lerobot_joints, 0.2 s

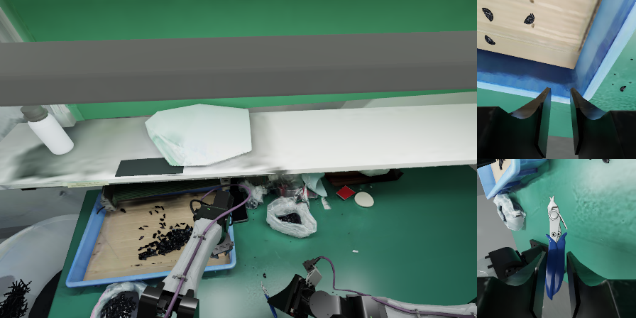R joints 75 33 13 -15 21 93, 92 -5 97, 55 64 -54, -19 -52 -83, 23. L joints -21 89 68 -61 -6 -33, 251 143 105, 16 4 -99, 23 -97 0, 22. Camera -29 120 866, 67 -9 -73, -14 -99 0
{"right_j1.pos": 74.8, "right_j2.pos": 33.0, "right_j3.pos": 13.2, "right_j4.pos": -15.2, "right_j5.pos": 20.9, "right_j6.pos": 93.1, "right_grip.pos": 27, "left_j1.pos": -20.8, "left_j2.pos": 88.8, "left_j3.pos": 68.1, "left_j4.pos": -61.3, "left_j5.pos": -5.6, "left_j6.pos": -33.3, "left_grip.pos": 25}

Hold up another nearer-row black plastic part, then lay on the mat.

{"right_j1.pos": 74.8, "right_j2.pos": 33.0, "right_j3.pos": 13.2, "right_j4.pos": -15.2, "right_j5.pos": 20.9, "right_j6.pos": 93.1, "right_grip.pos": 0, "left_j1.pos": -13.3, "left_j2.pos": 85.0, "left_j3.pos": 66.2, "left_j4.pos": -59.0, "left_j5.pos": -1.8, "left_j6.pos": -24.3, "left_grip.pos": 26}
